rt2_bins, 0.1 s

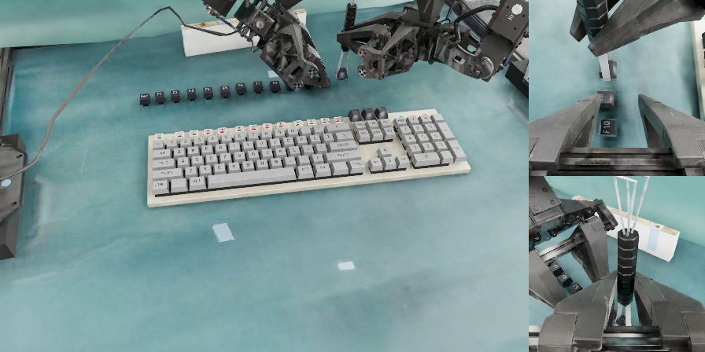R 154 -106 99, 77 62 -13, 63 -78 0, 11. L 142 -69 35, -6 -73 -68, -100 8 1, 31. Camera -447 179 487, 65 -17 -74, -24 -97 1

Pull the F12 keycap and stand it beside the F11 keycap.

0 128 128 128 128 128 128 255 130 127 127 128 128 128 121
